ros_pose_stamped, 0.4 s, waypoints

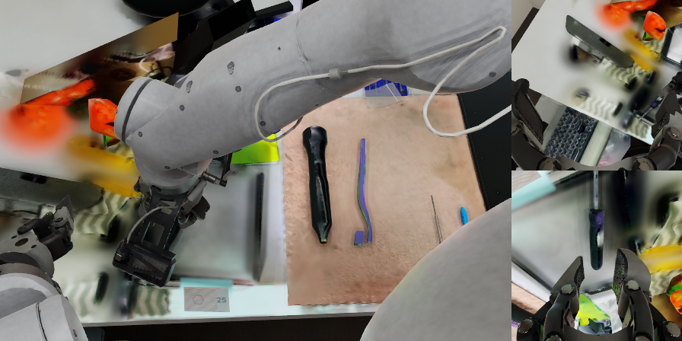R 452 74 50, 10 7 -99, 83 55 12, 33. L 459 251 222, 81 -11 -57, -14 -99 -1, 121. Camera 74 194 842, 41 -28 -87, -57 -82 0
right_pose: {position: {x: 0.4521, y: 0.0745, z: 0.0496}, orientation: {x: 0.473, y: 0.879, z: 0.054, w: 0.026}}
right_gripper: {position: 0.0327}
left_pose: {position: {x: 0.4591, y: 0.2512, z: 0.2219}, orientation: {x: 0.884, y: -0.063, z: 0.462, w: 0.027}}
left_gripper: {position: 0.1206}

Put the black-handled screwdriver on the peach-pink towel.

right_pose: {position: {x: 0.4538, y: 0.0762, z: 0.0133}, orientation: {x: 0.473, y: 0.879, z: 0.053, w: 0.023}}
right_gripper: {position: 0.0293}
